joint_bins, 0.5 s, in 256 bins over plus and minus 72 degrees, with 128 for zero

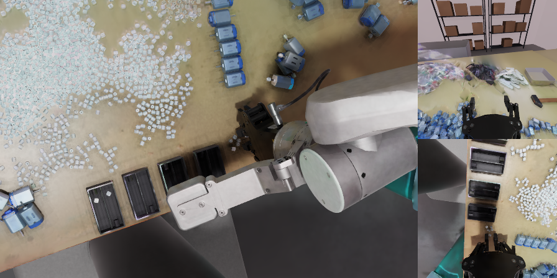R joints 97 36 -131 -129 64 57 4, 216 -142 29, -1 0 -100, 99 14 -1, 12. L joints -11 16 -1 -116 -18 52 0, 570 232 254, 96 -13 -26, -14 -99 -1, 70. Camera 346 94 694, -16 -26 -95, -27 -91 30

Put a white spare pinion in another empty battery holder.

129 130 126 127 126 127 128 45 128 128 128 128 128 128 128 255
